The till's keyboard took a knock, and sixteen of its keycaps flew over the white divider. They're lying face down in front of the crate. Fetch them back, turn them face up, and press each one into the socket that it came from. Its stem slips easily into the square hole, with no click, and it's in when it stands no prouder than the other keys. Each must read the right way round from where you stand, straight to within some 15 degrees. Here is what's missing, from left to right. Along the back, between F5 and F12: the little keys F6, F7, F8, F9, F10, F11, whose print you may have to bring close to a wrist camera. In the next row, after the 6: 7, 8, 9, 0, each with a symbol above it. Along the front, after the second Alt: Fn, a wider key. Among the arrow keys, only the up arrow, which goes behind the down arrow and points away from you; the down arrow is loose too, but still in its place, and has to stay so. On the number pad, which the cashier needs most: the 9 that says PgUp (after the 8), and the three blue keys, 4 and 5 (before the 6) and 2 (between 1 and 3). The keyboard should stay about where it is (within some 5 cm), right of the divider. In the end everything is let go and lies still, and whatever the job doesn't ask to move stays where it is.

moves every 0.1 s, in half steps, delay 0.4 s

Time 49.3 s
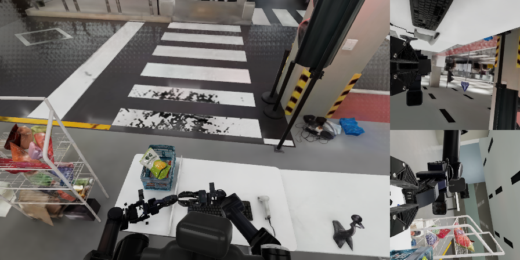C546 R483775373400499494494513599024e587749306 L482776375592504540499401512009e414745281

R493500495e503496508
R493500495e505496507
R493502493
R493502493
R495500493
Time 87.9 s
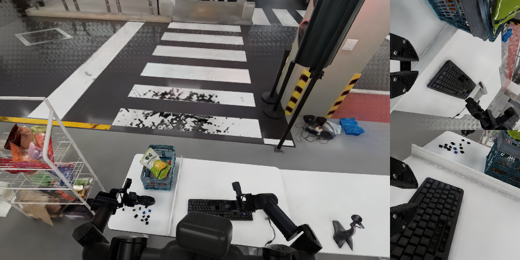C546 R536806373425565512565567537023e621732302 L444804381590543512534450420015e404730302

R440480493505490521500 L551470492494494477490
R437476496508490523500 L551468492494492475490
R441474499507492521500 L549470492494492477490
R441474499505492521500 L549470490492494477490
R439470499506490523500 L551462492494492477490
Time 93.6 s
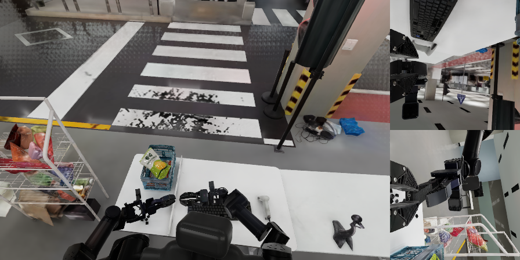C546 R487776373401513494495512599015e598744309 L477777374589517541512402516023e399731280

R562534519504500477490 L439538501496496523500
R560538521504502477490 L438542504496494525500
R560542521502502475490 L438546504494494525500
R558542521502500475490 L444544503496496523500
R556542524504500475490 L444548505496496525500e500500500
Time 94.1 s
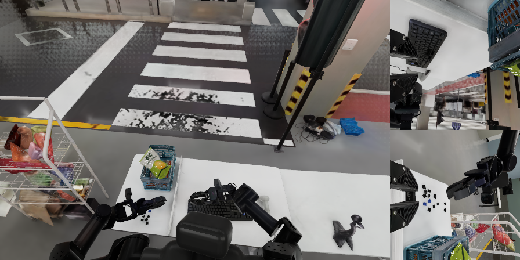C546 R503783376406535494497510599015e608737311 L461785374582537543532407521023e393722279

R558548523504502475490 L444554503494496525500e502504500
R556546522502502475490 L448546506495496521500
R554548522502502475490 L450548506496496523500
R554550524504500475490 L448554506496494525500
R552550522503500477490 L452552503496496523500
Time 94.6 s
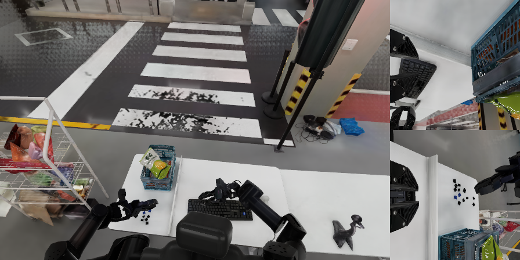C546 R516794380416554495498507600015e612733313 L447797374570557543550418526023e391719279

R548550521503502477490 L454554503496496523500
R547554519504502475490 L456556505496496523500
R543550518503500477490 L460552504495496521500
R526528512502500486490 L477530506498496512500
R522524513503502481490 L481524505499496518500
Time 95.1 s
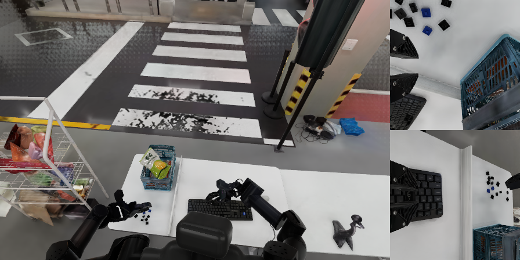C546 R529807385430571496500505600015e612730316 L435811374555572542566431532023e392720280

R524528512504502475490e487502508 L478530503496496525500
R515520508503500479490 L490524500495498519500
R511516506503500477490 L490518504496496523500
R515518508504500471490 L489516506496496529500
R503506506503500481490 L501510504499498518500
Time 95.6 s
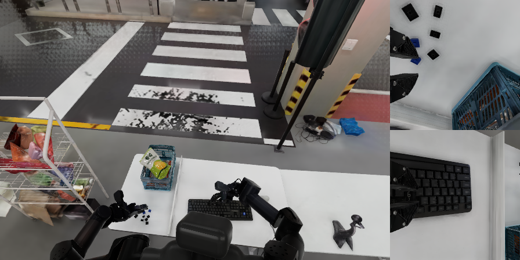C546 R537818388445583498501503600015e609730319 L426821375539583541576446536024e393723281

R505506505503500479490 L501508504497496521500
R513510506505500469490 L492510503494494529500
R501504504503498479490 L505502505497498517500
R498502502503498479490 L503502506497498519500
R515508508505502469490 L492508503494496529500
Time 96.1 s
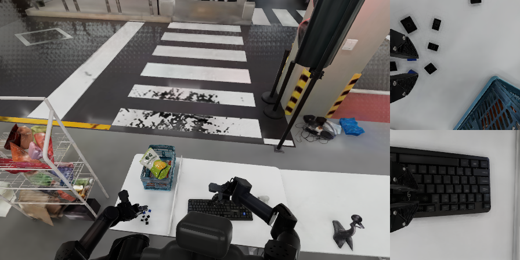C546 R540822389463593500501500600015e605730322 L423826374519591537584465541024e395726281

R502508502505500467490 L507508503493496531500
R504508501505498465490 L503506506493496533500
R507504503503500479490 L505502509499498518500
R503500504501500494490 L507500505
R511498506 L496498503
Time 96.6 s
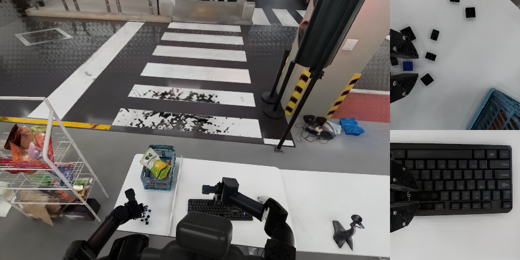C546 R542825389487599503500497600015e598729327 L421829374495595532588489546024e399731282

R507498505 L496498503
R505498503 L496498503
R504500501 L496498503
R504500501 L496498503
R504500501
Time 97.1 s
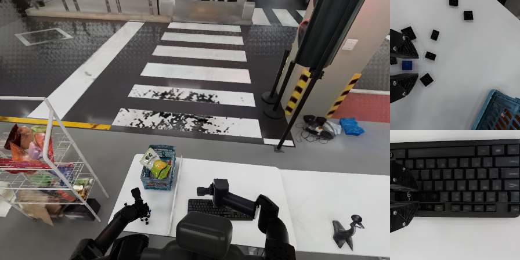C546 R542825389499600505499495600015e591728330 L422829374484594530588500547024e403735284

hold
hold
hold
R498504500 L500506500
R498510500 L500512500
R496510499 L502512500
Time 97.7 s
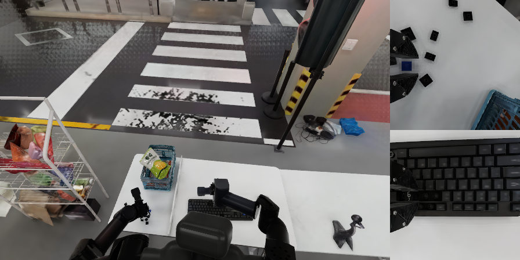C546 R542825390500600505499495600015e591728330 L422829374484594530588500547024e403735284

R497510496 L504512497498498498500
R498508498 L504510497
R498506498 L506508497
R498504498 L506506497
R496502499 L504504497
R497502496 L504504497
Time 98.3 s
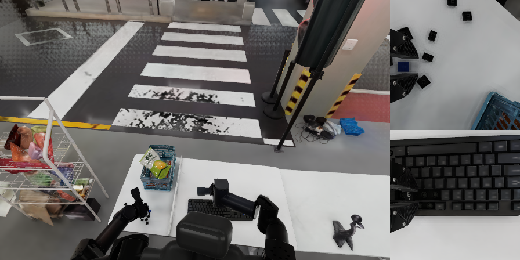C546 R542827390500600505500495600015e590729330 L421831375484594530588500548024e403735285

R497502496 L504502497
L506502497
L504502497
L504502497
hold
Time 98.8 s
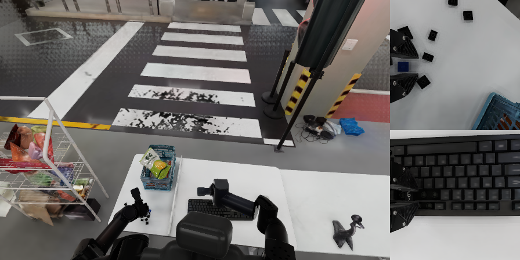C546 R542827390500600505500495600015e590729330 L421831375484594530588500548024e404736285

hold
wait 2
R500500500500500500514 L500500500500500500485
R500500500500500500506 L500500500500500500485
L500500500500500500489
L500500500500500500494
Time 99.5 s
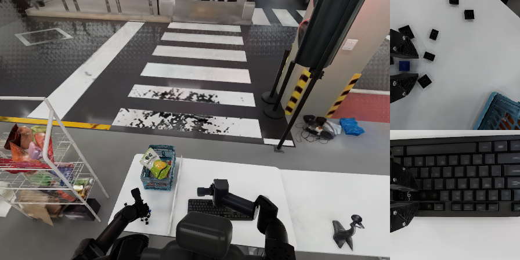C546 R542828390499600505500495600015e590729330 L422832375484594530588500548024e404736285

L500500500500500500494
L500500500500500500494
R500494502
R500490500
R500492502500500500485
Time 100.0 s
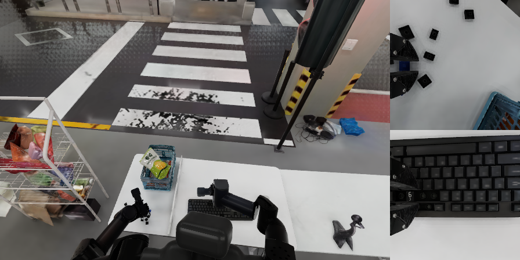C546 R542828390499600505500495600021e590729330 L422832375484594530588500548015e404736285

R500496500500500500485
R500502500500500500490
R502506500
R502510500
R500510500
R498506500
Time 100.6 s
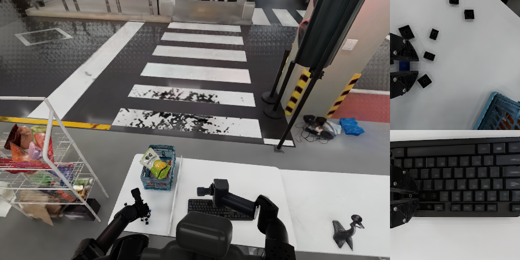C546 R542827389499600505499495600005e590729330 L422832375484594530588500548015e404736285

hold
hold
hold
hold
hold
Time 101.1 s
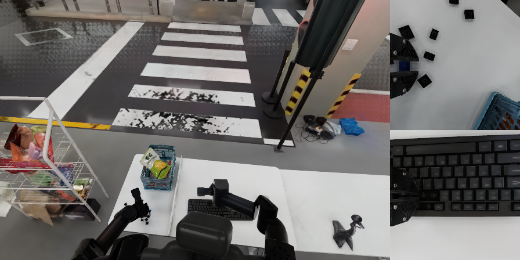C546 R542828390499600505500495600003e590729330 L422832375484594530588500548015e403735285

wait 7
R499492496494504513521 L502488500508508489490
R497480496486510525521 L502476502517514477490
R485468494482514529516 L510464498520516475490
R465460493485516531506 L533458501520516475490
R453462487485514531500 L546458499518518473490
R453466487485514531500 L545458501520516473490
R451466485485514531500 L545460501520516475490
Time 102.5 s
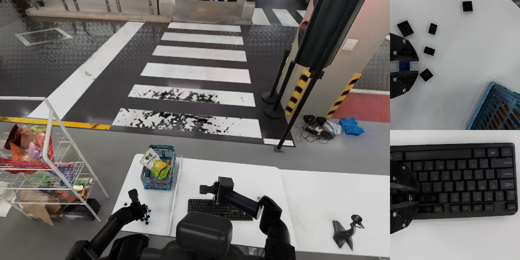C546 R541825388488599498504503600020e593729329 L424829375497592538590486541015e399731281

R453468485483514531500 L548462499518518475490
R453468485483514531500 L547460503518518473490
R453468487484514529500 L543460505520516473490
R451468483484514529500 L543462503520516475490
R449468484483514531500 L543464501518516475490
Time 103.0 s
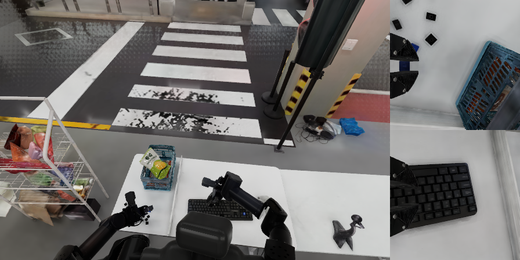C546 R529816385461591487513520597023e596730327 L437818376527581552588457521015e393723275

R451468483483514531500 L545462503520516473490
R453468485483514531500 L543462505520516473490
R453466485483514531500 L545464501518516473490
R453466485483516531500 L545460505520516473490
R453464485485516531500 L545460505520516473490
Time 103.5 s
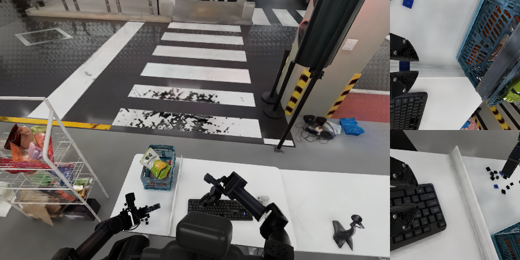C546 R516808380436574480517538591023e596734324 L451807376555560558575434497015e393721272

R455464485485514531500 L543458505518516473490
R455460487483512531500 L542456508520516475490
R455460487482514529500 L542456508520516475490e528538512
R460458488482514529500 L541454506520516473490
R461458486483514531500 L539450506520516471490
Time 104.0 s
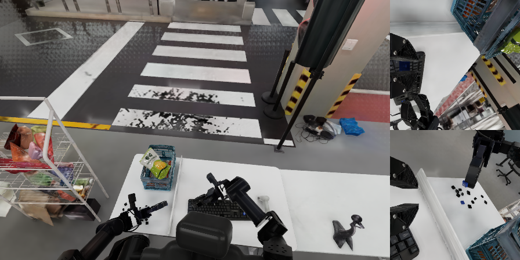C546 R504799376416551480515556582023e594739319 L464797376577533555553420474015e396727273

R464454489483514531500 L535450507520516473490
R466454489483514531500 L533448507518516473490
R470448491483514531500 L528444508520516473490
R476446492482514529500 L525442506520516473490
R489468496491510518500e501510482 L513468506512508484490
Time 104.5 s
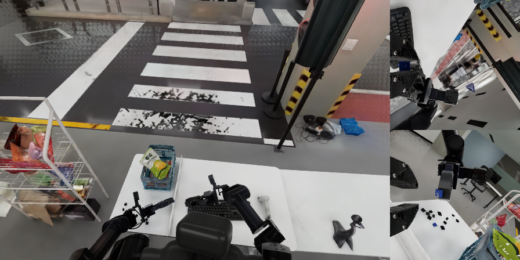C546 R493787373404523485506571570023e590745312 L475784376589502545526416452015e403735277

R498492498499504506500e507500495 L501492508
R502506500 L496502503
hold
hold
hold
